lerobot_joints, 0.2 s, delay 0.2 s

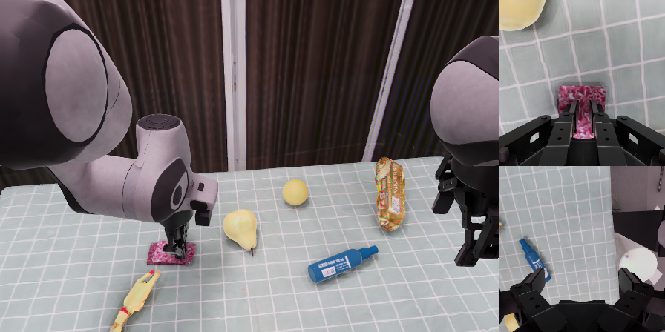R joints 0 -41 0 -155 1 113 46, 324 -248 294, -1 2 -100, -100 3 1, 85. L joints -5 22 -3 -134 4 156 39, 510 176 23, -1 1 -100, -100 8 1, 14. Camera -32 27 718, 76 0 -65, 0 -100 0
{"right_j1.pos": -0.1, "right_j2.pos": -41.4, "right_j3.pos": -0.5, "right_j4.pos": -154.7, "right_j5.pos": 1.1, "right_j6.pos": 112.9, "right_j7.pos": 46.0, "right_grip.pos": 100, "left_j1.pos": -4.8, "left_j2.pos": 22.4, "left_j3.pos": -3.2, "left_j4.pos": -133.5, "left_j5.pos": 3.9, "left_j6.pos": 155.6, "left_j7.pos": 38.6, "left_grip.pos": 17}

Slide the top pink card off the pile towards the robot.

{"right_j1.pos": -0.1, "right_j2.pos": -41.4, "right_j3.pos": -0.5, "right_j4.pos": -154.7, "right_j5.pos": 1.1, "right_j6.pos": 112.9, "right_j7.pos": 46.0, "right_grip.pos": 100, "left_j1.pos": -2.0, "left_j2.pos": 15.7, "left_j3.pos": -7.6, "left_j4.pos": -144.6, "left_j5.pos": 5.6, "left_j6.pos": 160.0, "left_j7.pos": 55.4, "left_grip.pos": 16}
